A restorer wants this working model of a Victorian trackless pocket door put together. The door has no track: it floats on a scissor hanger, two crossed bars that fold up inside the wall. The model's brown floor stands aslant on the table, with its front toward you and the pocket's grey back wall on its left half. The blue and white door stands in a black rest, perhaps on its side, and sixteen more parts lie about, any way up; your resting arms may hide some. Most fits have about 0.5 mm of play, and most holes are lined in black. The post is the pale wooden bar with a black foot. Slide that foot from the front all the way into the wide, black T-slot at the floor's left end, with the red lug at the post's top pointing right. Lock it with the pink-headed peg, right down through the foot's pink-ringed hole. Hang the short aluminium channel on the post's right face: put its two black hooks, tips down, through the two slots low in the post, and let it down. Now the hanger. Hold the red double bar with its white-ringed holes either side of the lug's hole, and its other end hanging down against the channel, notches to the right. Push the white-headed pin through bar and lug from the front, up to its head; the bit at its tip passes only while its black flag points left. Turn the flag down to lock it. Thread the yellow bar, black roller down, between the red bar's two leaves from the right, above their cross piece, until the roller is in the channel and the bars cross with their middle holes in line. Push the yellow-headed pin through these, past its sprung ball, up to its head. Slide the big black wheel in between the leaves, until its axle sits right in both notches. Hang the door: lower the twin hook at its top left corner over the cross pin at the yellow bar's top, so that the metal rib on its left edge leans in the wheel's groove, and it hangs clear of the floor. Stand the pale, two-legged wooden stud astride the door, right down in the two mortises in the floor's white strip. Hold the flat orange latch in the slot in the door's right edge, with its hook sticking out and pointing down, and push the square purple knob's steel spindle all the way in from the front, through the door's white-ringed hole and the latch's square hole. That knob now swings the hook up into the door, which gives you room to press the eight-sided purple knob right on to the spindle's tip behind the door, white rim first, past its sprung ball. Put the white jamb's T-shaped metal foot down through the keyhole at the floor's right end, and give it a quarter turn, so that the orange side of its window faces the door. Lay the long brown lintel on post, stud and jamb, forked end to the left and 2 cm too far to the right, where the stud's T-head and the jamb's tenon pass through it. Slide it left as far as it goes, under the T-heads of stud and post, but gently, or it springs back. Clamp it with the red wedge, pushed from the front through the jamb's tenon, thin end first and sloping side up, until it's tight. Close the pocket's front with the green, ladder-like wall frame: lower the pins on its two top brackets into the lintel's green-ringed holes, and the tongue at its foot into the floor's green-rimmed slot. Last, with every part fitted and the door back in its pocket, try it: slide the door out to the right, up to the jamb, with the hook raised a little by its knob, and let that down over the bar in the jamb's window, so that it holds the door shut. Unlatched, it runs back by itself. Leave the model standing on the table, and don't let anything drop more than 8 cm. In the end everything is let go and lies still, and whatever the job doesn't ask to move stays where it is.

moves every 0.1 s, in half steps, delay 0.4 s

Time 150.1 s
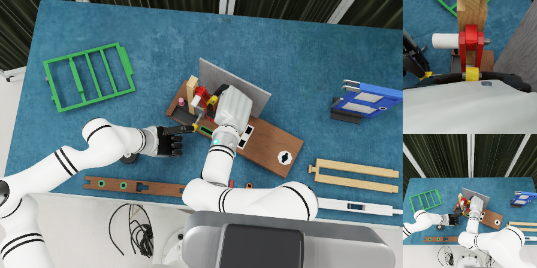C578 R506731322442575533548498588012e532645253 L495744307596511528487599507014e409677259

hold
hold
L504500504
L507500507498502502492
L507502509498504502492
L507502509496504502492
L505502505
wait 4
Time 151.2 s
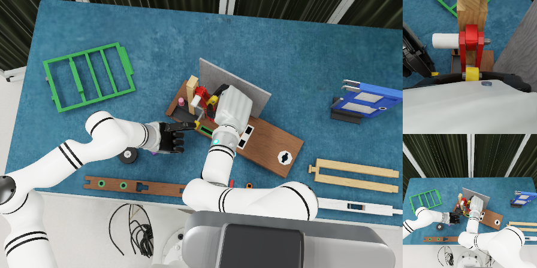C578 R506731322442575533548498588012e532645253 L497744309596512525486599506014e412677260

R498500500502498500495 L500502500498500502492
R498500498 L502502502496500502492
L504500504499500506492
L505500505503500510492
L503500508505502509492
L501500508505502505492
L501500508495500493492
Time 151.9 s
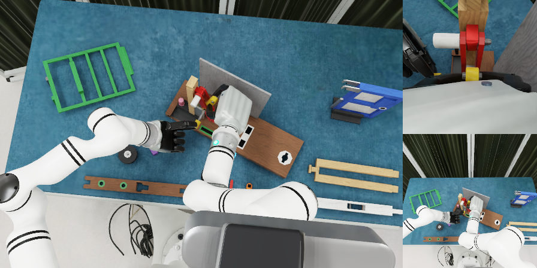C578 R506731322442575533547498588012e532645253 L497744309596515526484599504014e414676262

L501502508490498483492
L501500510495496493492
L503500510505498509492
L503500506507500511492
L500500502504502504492
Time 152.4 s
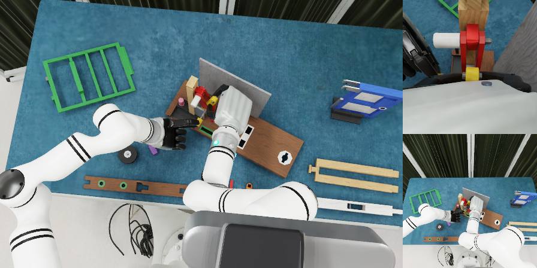C578 R506731322442575533547498588012e532645253 L498744311596514524485599504014e416675263

hold
hold
hold
hold
R500500500500498498495 L502498504497500494492
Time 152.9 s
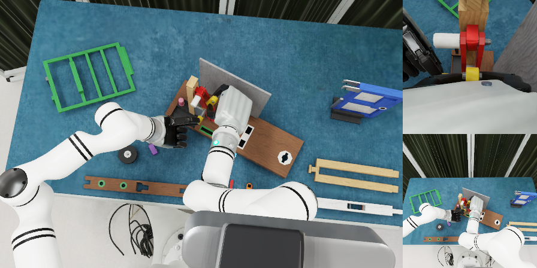C578 R506731322442575533547497588012e532645253 L498744312595517525481598506014e417675263

L505498505492500487492
L505498507495498495492
L505498507503498506492
L505500507505500509492
L505500505505500507492
L503498506498500496492
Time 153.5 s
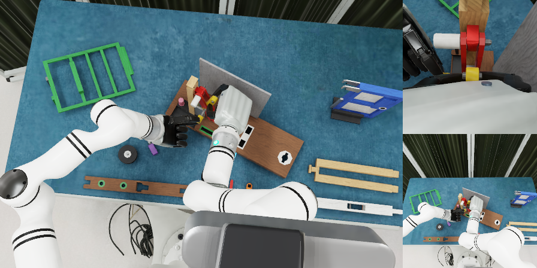C578 R506731322442575533547497588012e532645253 L499744313596513525486599503014e417676263

L503498506492502487492
L505500505498498496492
L505500507505498511492
L502500504507502511492
L500500502505502505492
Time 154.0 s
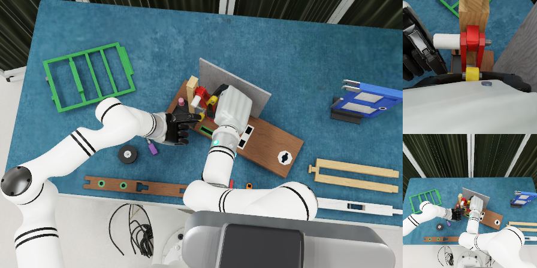C578 R506731322443575533547497588012e532645253 L500744314596513524486599503014e419675265

hold
hold
hold
L502500504495500493492
L503500506490500483492
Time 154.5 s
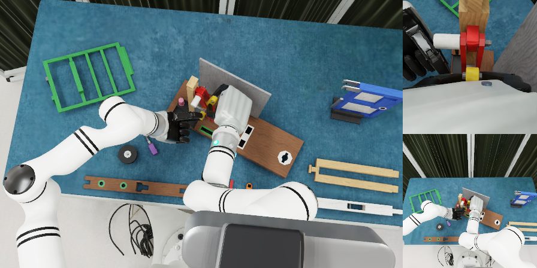C578 R506731322443575533547497588012e532645253 L500744315595517525481598506014e420675265

L505500507495498493492
L505500509505498509492
L505500509505500507492
L503500510500502498492
L503500506
hold
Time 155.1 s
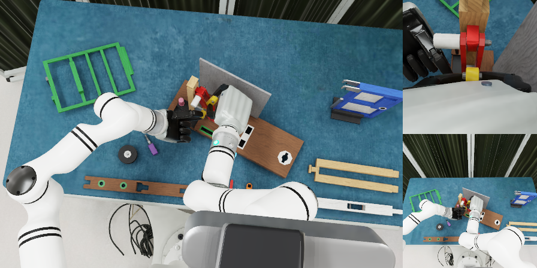C578 R506731322443575533547497588012e532645253 L501744317596515525484599504014e421676265

hold
hold
hold
hold
hold
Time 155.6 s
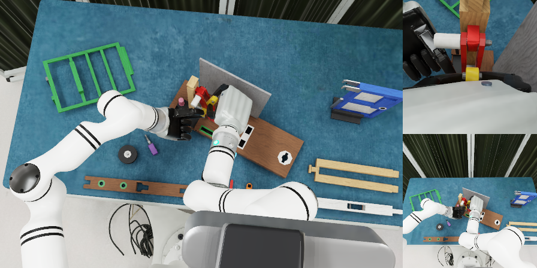C578 R506731322443575533547497588012e532645253 L501744317596514524484599504014e423675266

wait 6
R500500498500500502514 L500500504500498500514
R500500498500500502505
hold
L500500502500498500493
L502500500500500500493
hold
hold
hold
hold
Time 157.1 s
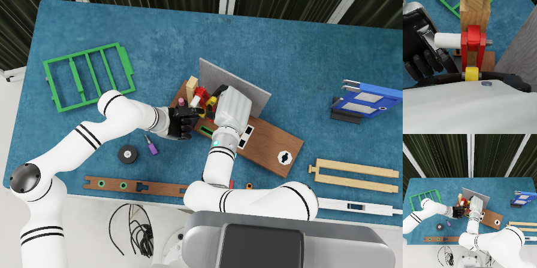C578 R505731322442575533546498589012e532645253 L501744318596515525484599504015e423675266

R502498502500500498510 L498500498500500498510
R504496500500500498510 L498500498500500498510
R504496500500500500515 L496500498498498500512
R504492502500500500514 L496500498498500500512
R508484499502500500509 L485498496500500500508
R512480497 L477496497
R512480499 L473498497
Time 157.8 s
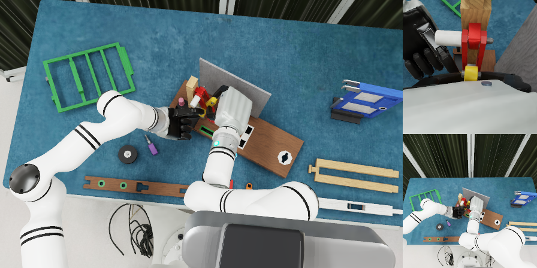C578 R506731321442575532546498589018e532644253 L501744318596514525485599504019e422676265

R508486503 L484500500
R506486501 L486500498
R508486499 L485498496
R510484499 L481498496
R510484499 L482498498
